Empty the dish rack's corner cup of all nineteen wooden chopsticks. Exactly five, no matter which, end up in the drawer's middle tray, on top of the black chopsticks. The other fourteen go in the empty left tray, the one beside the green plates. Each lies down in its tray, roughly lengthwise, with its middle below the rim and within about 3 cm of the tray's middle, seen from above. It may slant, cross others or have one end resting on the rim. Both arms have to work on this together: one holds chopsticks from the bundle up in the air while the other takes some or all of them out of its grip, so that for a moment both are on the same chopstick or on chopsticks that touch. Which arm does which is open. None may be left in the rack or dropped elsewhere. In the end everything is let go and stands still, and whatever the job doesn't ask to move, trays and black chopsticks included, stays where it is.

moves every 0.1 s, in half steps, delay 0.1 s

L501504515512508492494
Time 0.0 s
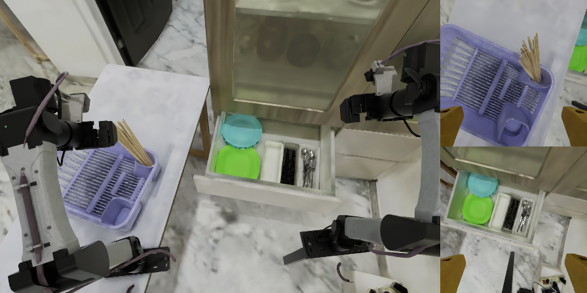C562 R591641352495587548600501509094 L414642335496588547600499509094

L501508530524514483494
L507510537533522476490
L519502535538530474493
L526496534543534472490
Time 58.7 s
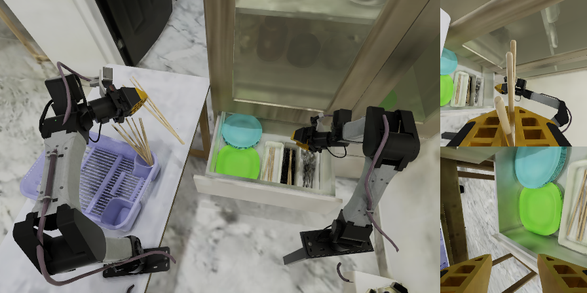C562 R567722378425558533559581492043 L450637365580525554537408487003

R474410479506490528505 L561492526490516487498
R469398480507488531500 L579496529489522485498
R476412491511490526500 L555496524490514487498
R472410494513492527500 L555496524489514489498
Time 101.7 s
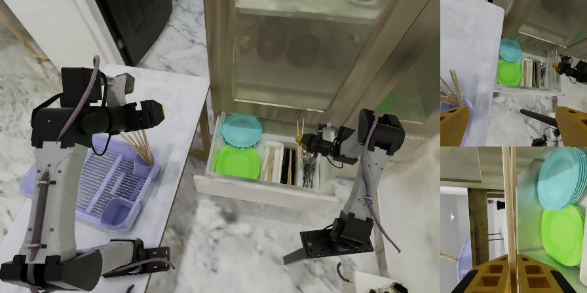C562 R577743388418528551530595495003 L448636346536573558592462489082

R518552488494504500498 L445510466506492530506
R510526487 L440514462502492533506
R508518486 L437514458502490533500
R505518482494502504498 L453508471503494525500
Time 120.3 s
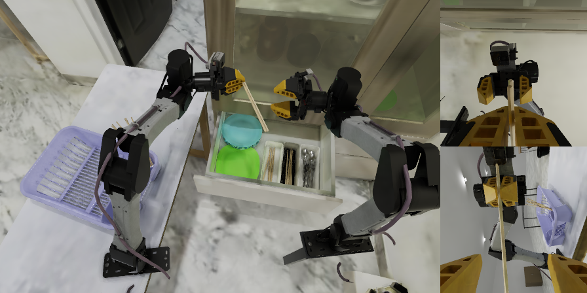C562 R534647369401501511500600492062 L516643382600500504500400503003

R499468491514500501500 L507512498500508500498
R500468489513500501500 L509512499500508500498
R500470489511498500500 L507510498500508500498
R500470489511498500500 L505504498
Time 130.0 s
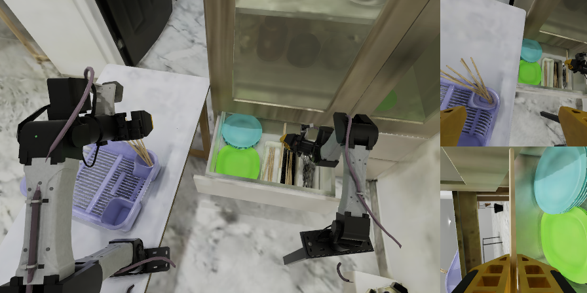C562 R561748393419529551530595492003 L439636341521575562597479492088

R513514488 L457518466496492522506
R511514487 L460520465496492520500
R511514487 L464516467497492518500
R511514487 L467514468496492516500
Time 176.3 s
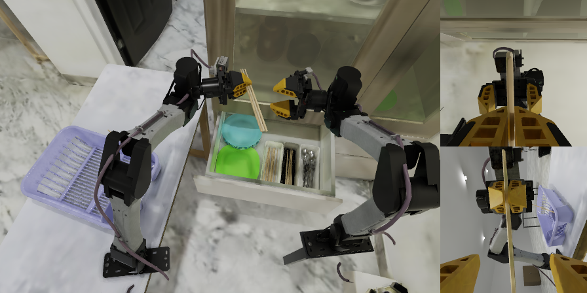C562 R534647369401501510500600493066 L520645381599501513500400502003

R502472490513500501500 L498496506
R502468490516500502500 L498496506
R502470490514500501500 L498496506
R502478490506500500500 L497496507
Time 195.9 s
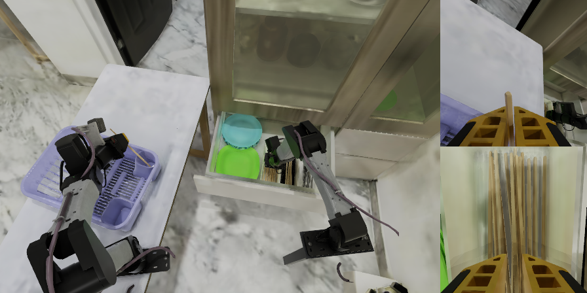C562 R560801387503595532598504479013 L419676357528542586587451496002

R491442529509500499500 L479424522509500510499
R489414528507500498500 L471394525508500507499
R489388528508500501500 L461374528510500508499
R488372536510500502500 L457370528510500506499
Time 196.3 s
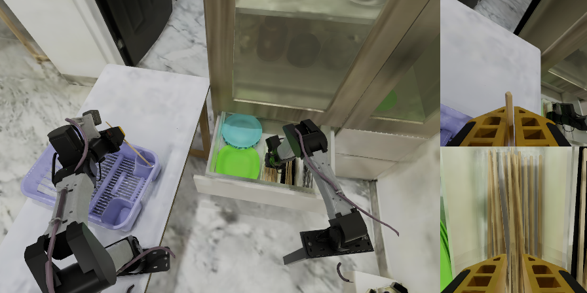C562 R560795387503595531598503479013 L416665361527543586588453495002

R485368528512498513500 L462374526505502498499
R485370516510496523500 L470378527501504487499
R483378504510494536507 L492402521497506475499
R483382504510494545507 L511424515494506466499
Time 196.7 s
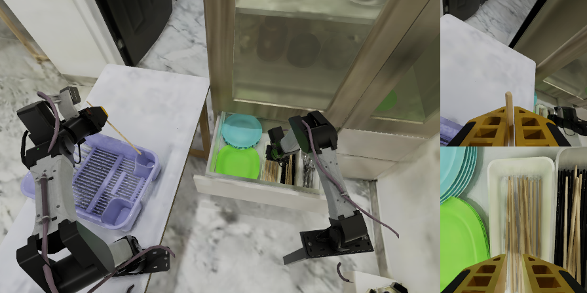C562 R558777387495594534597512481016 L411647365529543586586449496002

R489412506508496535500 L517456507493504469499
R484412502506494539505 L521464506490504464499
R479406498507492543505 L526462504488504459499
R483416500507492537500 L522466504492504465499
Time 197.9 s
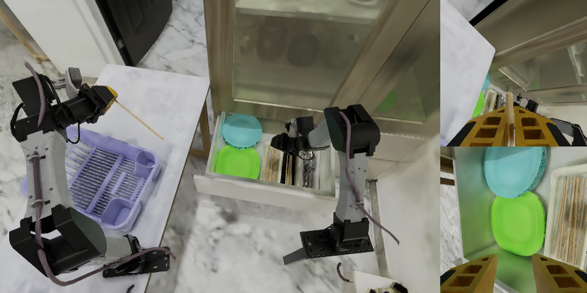C562 R554745384447576538579560489035 L427637368556538574554416502002

R484394487504492540500 L590482511491526473499
R482388485504492540505 L592484512492526476499
R482386480504492540505 L589486513492526476499
R482384480502492539500 L587486512492526476499
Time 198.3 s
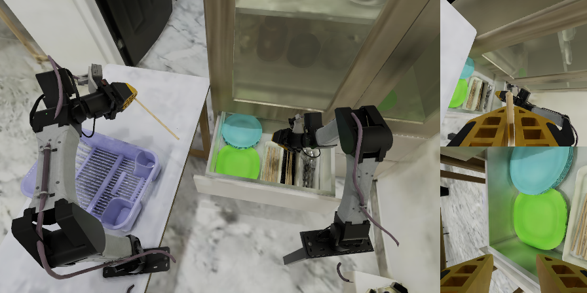C562 R552732383434565537568573493041 L443638370570534563545411499002

R487410484500494532500 L561488509493520480499
R488410482501492530505 L562490507492520482499
R486406475498492532505 L569488510492520482499
R487392473498490533500 L586488512493524480499
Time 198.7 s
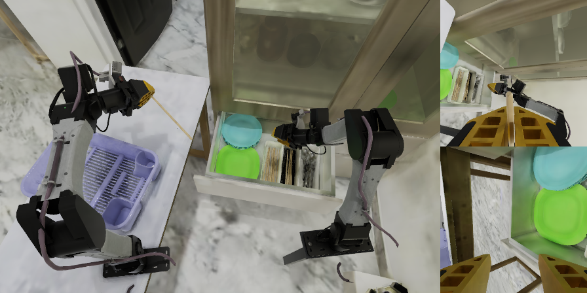C562 R549721380424556533558581495046 L454639372578531554538408497002

R489408483501492526500 L564488508494518483499
R489408483503492527500 L562490507491518484499
R488402480502492529500 L567492509489520483499
R489386479501490530500 L584498511490524481499
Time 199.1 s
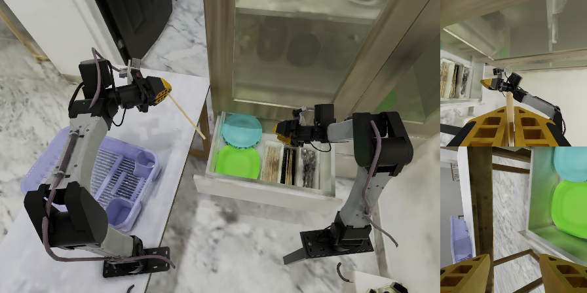C562 R547710378417547530549587496046 L466639374585526545531405495002

R491406484501492524500 L561496509491518484499
R491404486503492525508 L560496506489518485499
R491398486503492527508 L565496508489518485499
R489380483504490529500 L582500510489522483499
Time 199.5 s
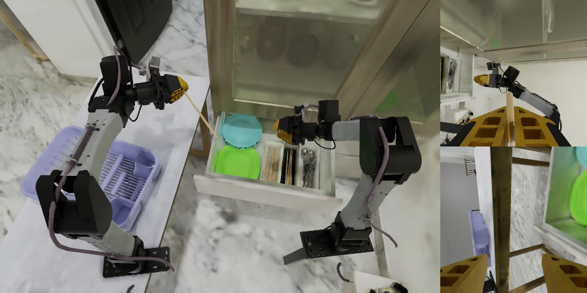C562 R546700375412539526540592496053 L478640376591521536525403494002

R494398489504492523500 L562498507488518487499
R493396491505492526505 L560498506486518486499
R493388491505492526505 L567492511491518486499
R491374486504490529500 L582496510489522483499
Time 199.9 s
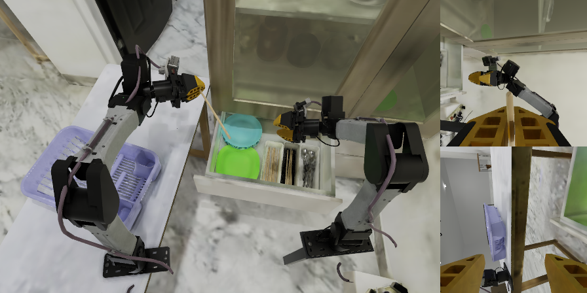C562 R544690372407530522530595496058 L489641377595516527518402494002

R493392491506492524500 L560500506487518489499
R494392489503490525500 L557502507485518490499
R493390484503490527500 L564496512490518487499
R492376482504488529500 L581498512491522486499
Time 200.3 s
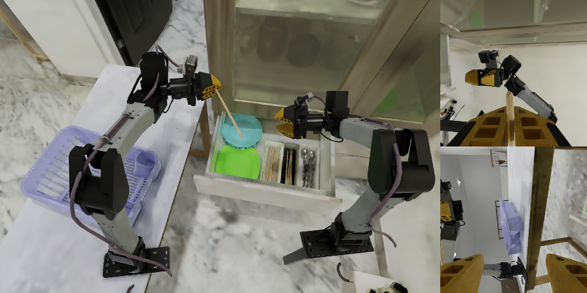C562 R542678371404520519520598498058 L501642379598510518511401495002

R493396480501490524500 L562504505485518490499
R491404473493488523508 L560506506483518489499
R487406472489486522508 L564500512487520489499
R488406465485486522500 L575500512487522489499
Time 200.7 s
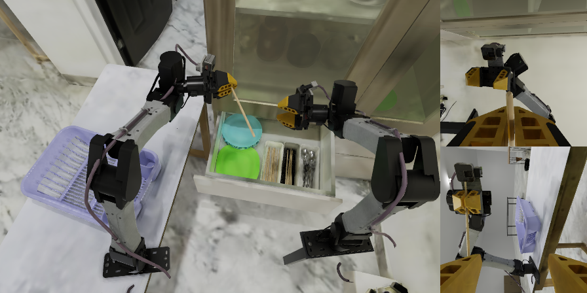C562 R541662372402508517509599507066 L512643381600504508504400496002

R488428463480488518500 L560508506486518492499
R480446464470488512500 L531506503487512495499
R474460473469490507500 L507498505491506496499
R474456479483494504500 L498492506
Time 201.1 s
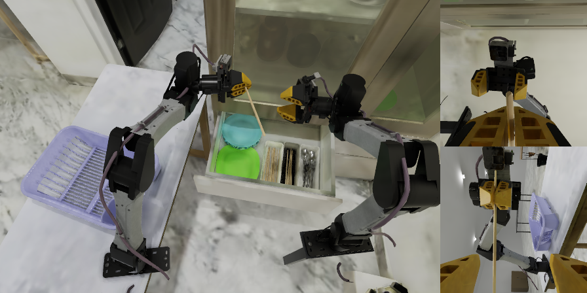C562 R539654370401501513501600501066 L520645381600501501501400501002

R480448486495496502500 L498492506
R483446489 L498494506
R485444494 L498496506
R487446495507500503500 L498496506
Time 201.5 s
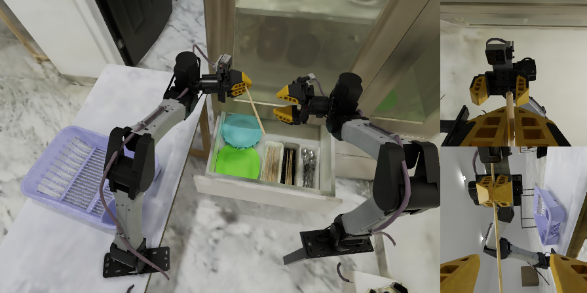C562 R536651368401501511501600495066 L520645381600500501500400503002

R489446496507500503500 L498496506
R489448496 L498496506
R487448495 L498496506
R489450496506500500500 L498498506
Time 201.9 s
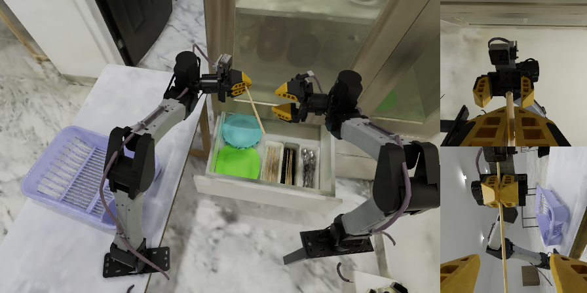C562 R535649369401501510500600495066 L520644381600500500500400502002

R491456495506500500500 L498500506
R496458494510500502500
R497460492513500501500
R497462492513500501500
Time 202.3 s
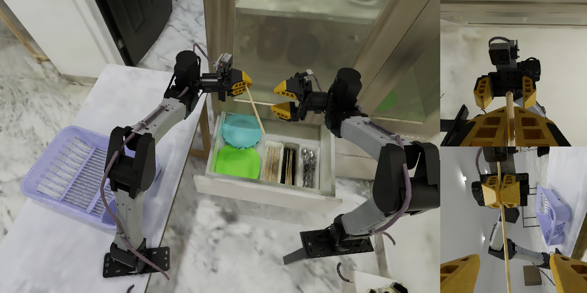C562 R535648369401501510500600493066 L521644381600500499500400502002

R497462492510500502500
R497460492513500501500
R497462492513500501500
R497462492513500501500
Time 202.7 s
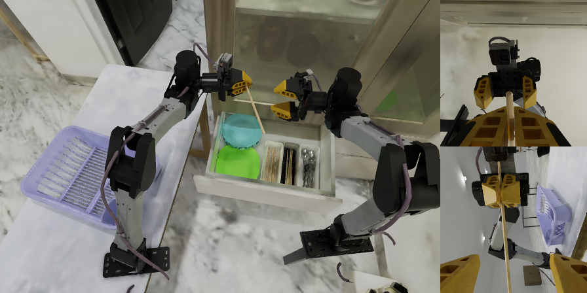C562 R535648369401501510500600492066 L521644381600500499500400502002

R497462492513500501500
R497462492513500501500
R497462492513500501500
R497462492514500501500
R497460492514500501500
R497466492513500501500
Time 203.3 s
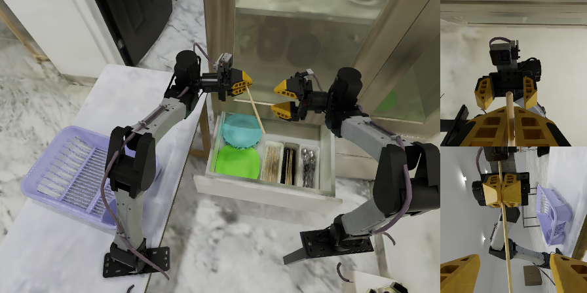C562 R535647369401501510500600494066 L521644381600500499500400502002

R496472494508500501500
R496476494508500501500
R497476497508500501500
R497476497508500501500
R498476495508500501500
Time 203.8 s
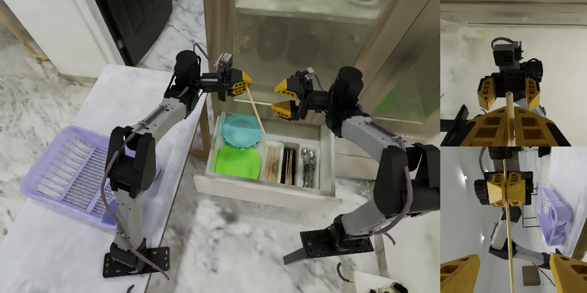C562 R534646369401501510500600495066 L521644381600500499500400502002

R498476495508500501500
R498478495506500500500
R498478495506500500500
R497478497506500500500
R497476497508500501500
R498476495508500501500
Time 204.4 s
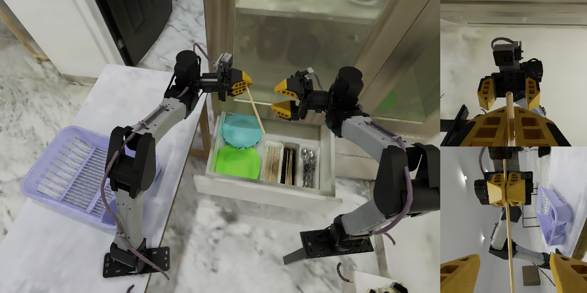C562 R534646369401501510500600495066 L521644381600500499500400502002

R468476500508502501495
R443476504508502501495
R440478505506502500500
R448484512502506501500
R459490518499508502500
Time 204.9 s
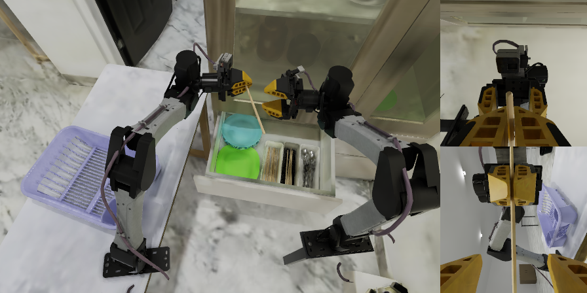C562 R526644368400500509500600499061 L521644381600500499500400502002

R460496519497508501500
R467498519497506501500
R472496517
R477494515
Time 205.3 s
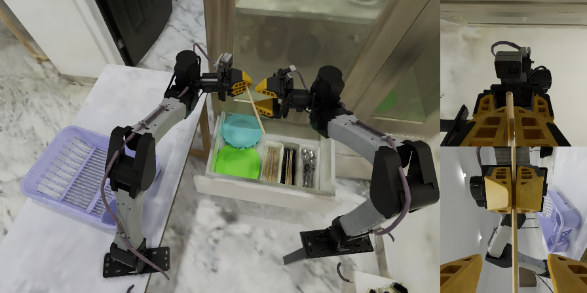C562 R520644369401501511500600499061 L521644381600500499500400502002

R478494513
R479494511
R479496511
R480494512
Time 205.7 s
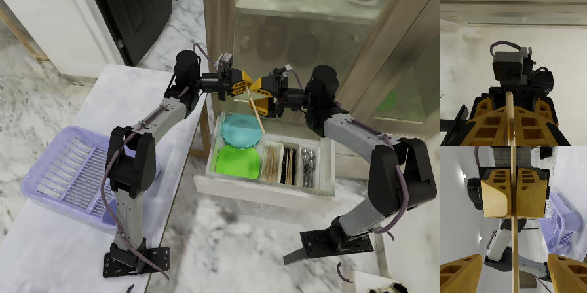C562 R517644369401501511501600499061 L521644381600500499500400502002

R487494510
R492494510
R495494509
R495494507
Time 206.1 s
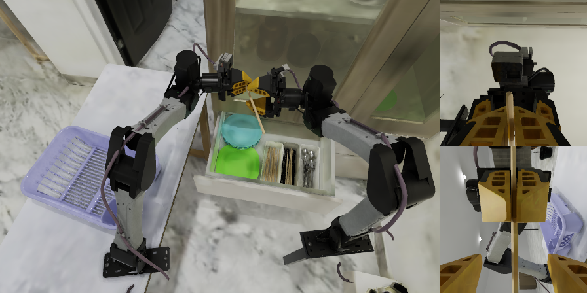C562 R516644370401501512501600499061 L521644381600500499500400502002

R495494507
R495496507
R495494507
R495496507
R495494507
R495496507
R495496507
R496496505
R496496505
R496494505
R496494505
R496496505
R495496507
R496494505
R496494505
R496494505
R495496507
R495496507
R496496505
R495496502
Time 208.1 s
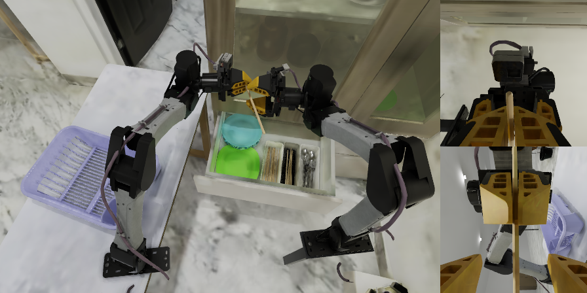C562 R516644370401501512500600499061 L521644381600500499500400502002

R495496502
R497496503498500499467
R497496503500500500467
R497496503500500500460
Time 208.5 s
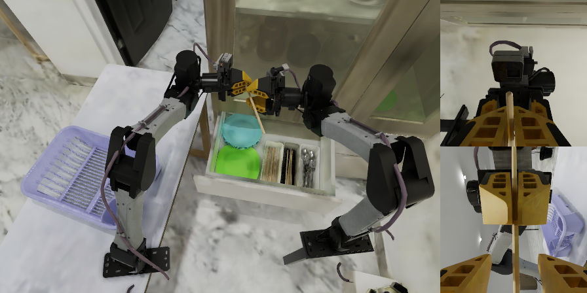C562 R516644370401501512501600498029 L521644381600500499500400502002

R497496503500500500472
R497496503500500500490
R497494503
R497494503
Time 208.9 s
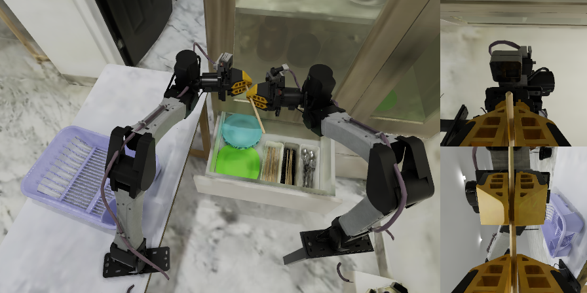C562 R516644370401501512501600498003 L521644381600500499500400503002

R497494503
R497494503 L500502500500500500532
R497494503 L500502500500500500532
R497496501 L500502500500500500518
R497502501
R499504502
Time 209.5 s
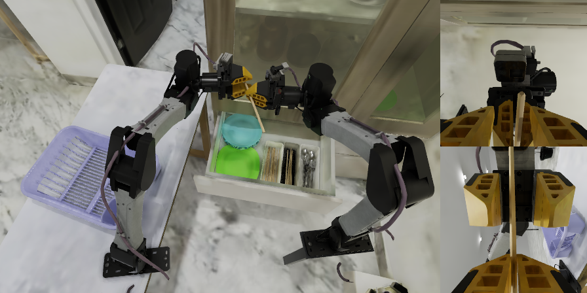C562 R515643371401501512500600499003 L521644381600500499500400503033

R500504500
R526512499498502499498 L470498499500500500505
R554518499 L440496500500500500505
R575526495498504499498 L415494499
R564526490 L431488495
R549542489499502497498 L433470485503502499505
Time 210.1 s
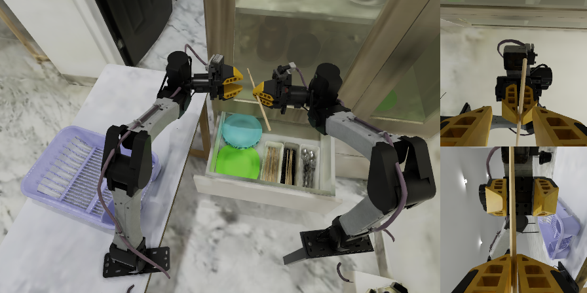C562 R523646373401501516501600497003 L510648385600501501500400505037

R544554491503504497498 L428456476505504498505
R551574501504508495498 L417452472505504498500
R541562499501506496498 L434458477
R538572502498506495498 L462466477
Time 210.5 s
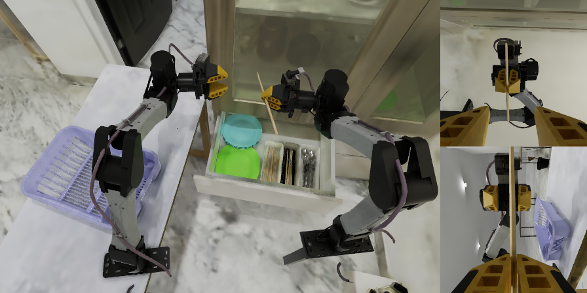C562 R529651374402502520502600500003 L499645385600500501500400504042

R541584505498506495498 L488472476
R550598511496510494498 L499474474
R553606512496512494498 L499472476
R551604507496510494498 L498472478
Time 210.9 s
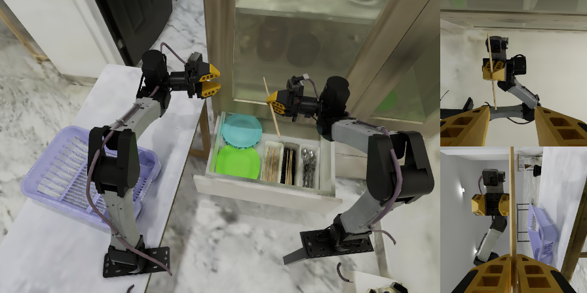C562 R534662378403504525504600500003 L498645385600500501500400504042

R551600507496510494498 L500472478
R547600505498510495498 L500472478
R546600503498510493498 L500472478
R545604500497510492498 L500474478
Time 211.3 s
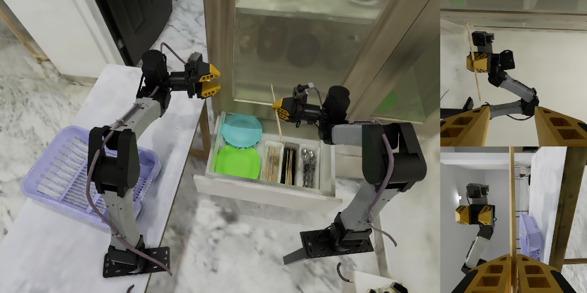C562 R541675382405506531507600499003 L498645384600500501500400504042

R545602500497510492498 L500474478
R542602501498510493498 L500472478
R540602501498512493498 L500472478
R539604498497512490498 L500472478
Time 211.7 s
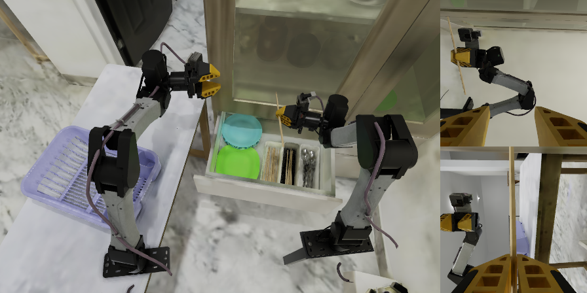C562 R546689385407509536510600500003 L498645384600500501500400504042

R538604496495512490498 L500472478
R536602497497510490498 L500474478
R535600499498510489498 L498476482
R534598500498510489498 L501484487
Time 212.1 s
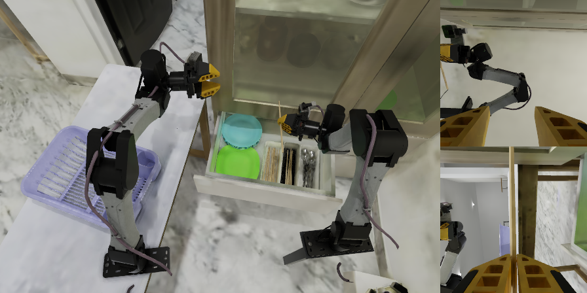C562 R551705385410515540514599495003 L497643383600499501499400503042

R535590505502510488498 L501494492
R535588509504510489498 L500496494
R534586511506510490498 L502496494
R532586510504510489498 L502496494
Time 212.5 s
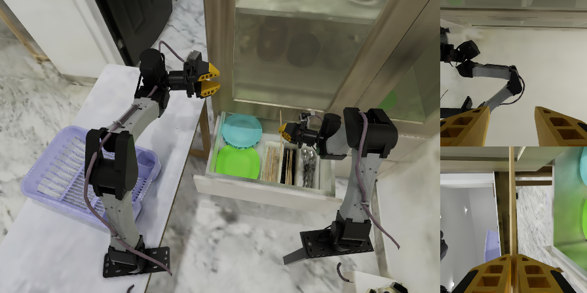C562 R554720387412520544519598494003 L497642383600499501499400503042

R533586509502510488498 L500496494
R533586509502510488498 L502496494
R533580509504508489498 L502496494
R528558505503506493498 L502496494
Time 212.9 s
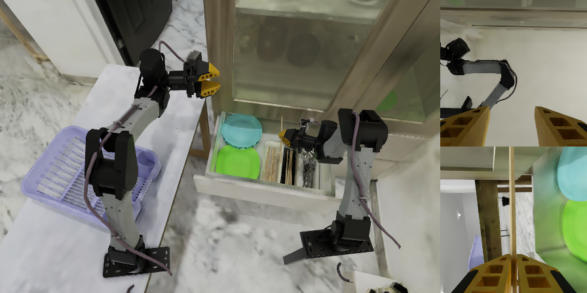C562 R557735389415525547525597492003 L497642383600499501499400503042

R525548501505506493498 L502496494
R523542500505506493498 L502496494
R522542500502506494498 L502496494
R520540497500504496498 L502494494
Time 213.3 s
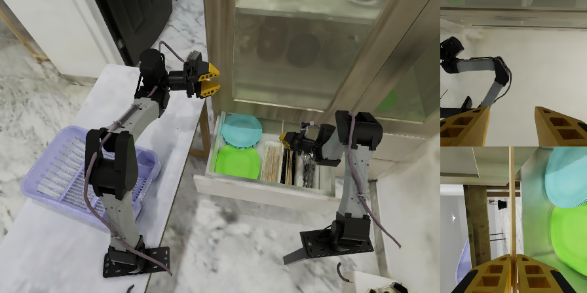C562 R559742390417528549527596492003 L497642382600499500499400503042

R519532496 L501494496
R519526496501504496498 L501496498
R518526492
R516524491
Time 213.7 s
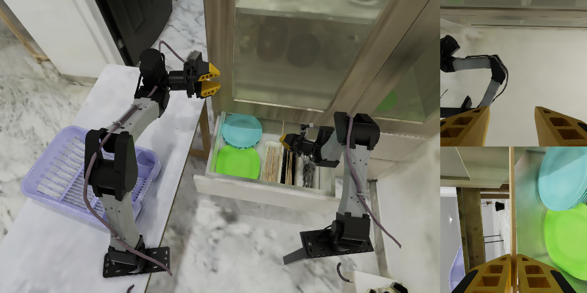C562 R560746391418529550529595492003 L497642382600499500499400503042

R517524494
R517522494501504498498
R516516493
R514512491
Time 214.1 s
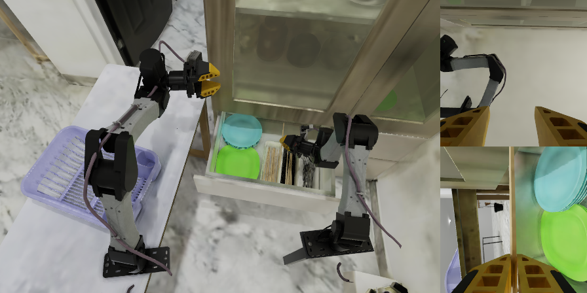C562 R561748391419530551530595492003 L497642382600499500499400503042

R512508492
R512506492
R512506492
R512506492
R513506490
R513506490
R511506489
R511506489
R511506489
R511506489
R511506489
R509508488
